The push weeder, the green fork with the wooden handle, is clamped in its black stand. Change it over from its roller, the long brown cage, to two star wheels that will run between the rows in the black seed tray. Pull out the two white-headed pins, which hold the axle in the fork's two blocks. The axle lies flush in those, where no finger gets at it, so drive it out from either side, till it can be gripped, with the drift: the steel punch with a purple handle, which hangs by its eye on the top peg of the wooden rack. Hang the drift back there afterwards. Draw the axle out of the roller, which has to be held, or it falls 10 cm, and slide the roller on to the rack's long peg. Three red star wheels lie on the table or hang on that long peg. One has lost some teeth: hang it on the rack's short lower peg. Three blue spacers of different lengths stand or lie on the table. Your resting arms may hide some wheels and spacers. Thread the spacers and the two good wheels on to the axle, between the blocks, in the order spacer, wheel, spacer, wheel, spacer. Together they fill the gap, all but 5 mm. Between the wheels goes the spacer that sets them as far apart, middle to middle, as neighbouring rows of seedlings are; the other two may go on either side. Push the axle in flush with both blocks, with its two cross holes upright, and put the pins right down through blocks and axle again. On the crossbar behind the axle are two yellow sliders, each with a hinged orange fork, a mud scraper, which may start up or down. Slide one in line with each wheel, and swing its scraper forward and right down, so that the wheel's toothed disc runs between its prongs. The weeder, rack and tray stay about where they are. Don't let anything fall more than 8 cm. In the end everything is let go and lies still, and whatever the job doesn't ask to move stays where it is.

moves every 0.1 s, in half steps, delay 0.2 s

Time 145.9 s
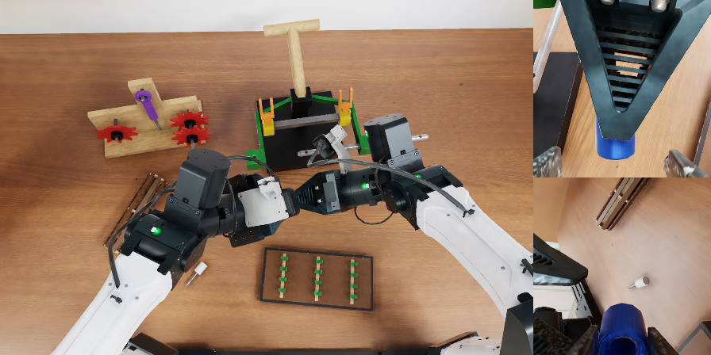C568 R507677313410545499542584534022 L504674311568564536527525407049

L508524509497494503500
L506526508497494503500
L506524508497494503500
L505524507496494505500
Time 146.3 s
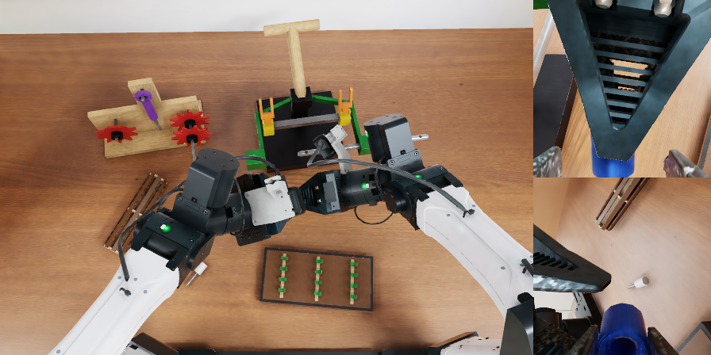C568 R508677313411545499542584534022 L506677312568563536527525407049

L502520507496494505500
L499514504499496504500
L499510504
L499508504
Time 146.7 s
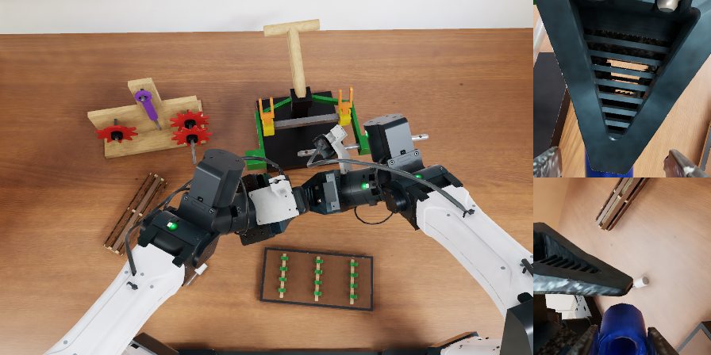C568 R508677313411545499542584534022 L507678312568564536527523407049

L499508504
L499510504
L499510504
L497510503
L497510503
L497510503
L497510503
L497510503
L497510503
L497510503
L499508502
L499504502
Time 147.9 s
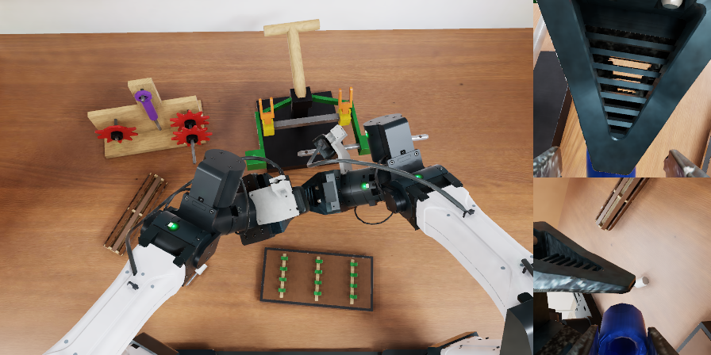C568 R508677313411545499542584534022 L507679313567564537527524407049

hold
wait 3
L502502501498498499493
L500502500498498499493
L500502500500498500486
